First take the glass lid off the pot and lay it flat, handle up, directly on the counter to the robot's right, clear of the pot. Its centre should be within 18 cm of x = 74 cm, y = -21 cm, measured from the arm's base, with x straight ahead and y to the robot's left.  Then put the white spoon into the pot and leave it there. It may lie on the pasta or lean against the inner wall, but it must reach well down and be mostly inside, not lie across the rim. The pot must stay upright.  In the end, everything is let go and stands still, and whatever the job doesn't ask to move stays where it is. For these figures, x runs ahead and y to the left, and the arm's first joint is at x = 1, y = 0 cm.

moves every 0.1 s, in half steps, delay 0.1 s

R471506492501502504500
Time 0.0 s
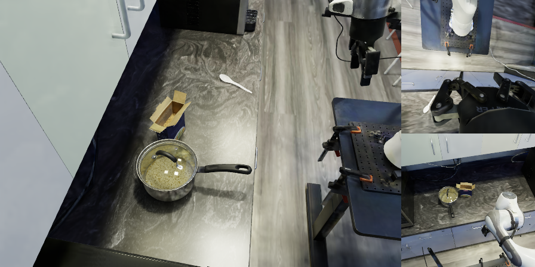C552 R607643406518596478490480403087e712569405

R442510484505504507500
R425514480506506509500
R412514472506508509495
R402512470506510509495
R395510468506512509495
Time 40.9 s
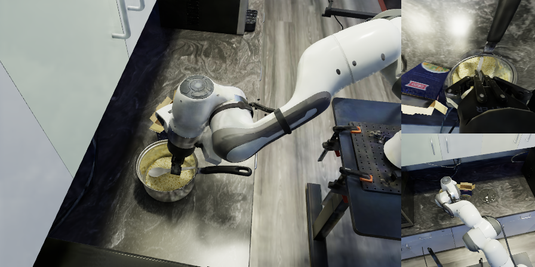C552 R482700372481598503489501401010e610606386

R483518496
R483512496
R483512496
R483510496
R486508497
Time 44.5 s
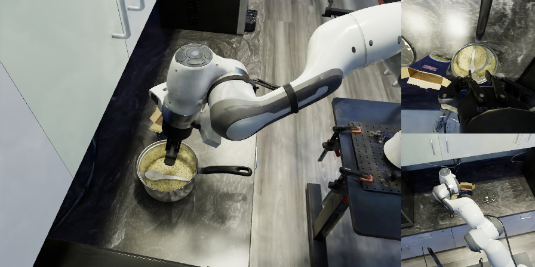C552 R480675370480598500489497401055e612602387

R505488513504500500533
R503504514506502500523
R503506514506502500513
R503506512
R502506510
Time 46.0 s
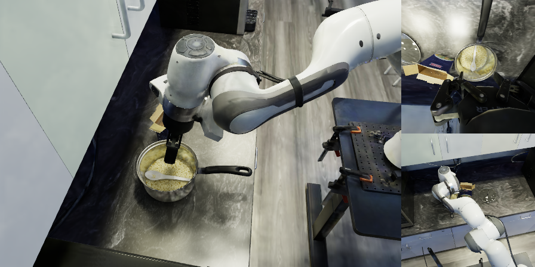C552 R481674371481598503488500401087e613600387

hold
hold
hold
hold
hold
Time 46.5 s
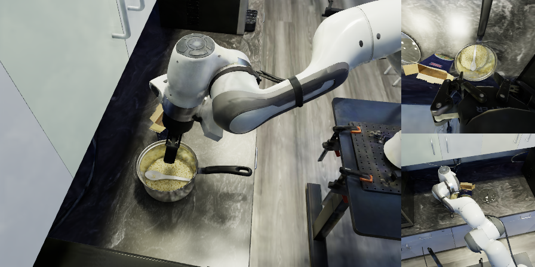C552 R481674371480598503488500401087e613600387

hold
hold
hold
hold
hold
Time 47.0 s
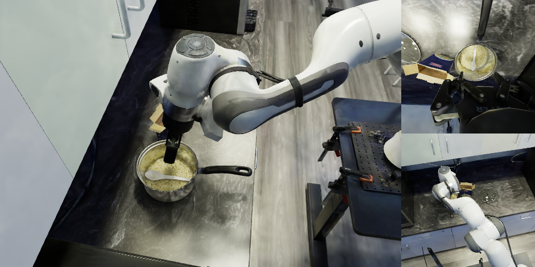C552 R481674371480598503488500401087e613600387

done
